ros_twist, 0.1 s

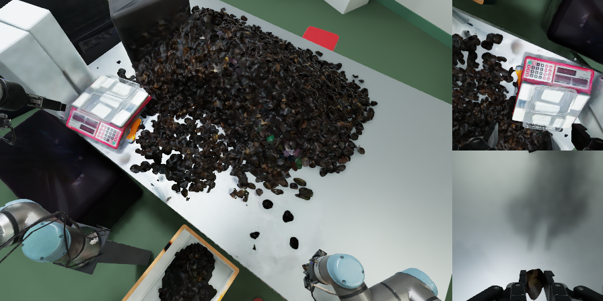R 123 -304 67, 0 0 -100, -95 30 0, 24. L 373 617 428, 46 -1 -89, 0 100 -1, 88. Camera 58 -15 1018, 44 10 -89, 23 -97 0

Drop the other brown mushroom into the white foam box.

right_twist: {linear: {x: -0.069, y: 0.200, z: 0.000}, angular: {x: 0.00, y: 0.00, z: 0.00}}
right_gripper: {position: 0.024}
left_twist: {linear: {x: 0.000, y: 0.000, z: 0.000}, angular: {x: 0.00, y: 0.00, z: 0.00}}
left_gripper: {position: 0.088}
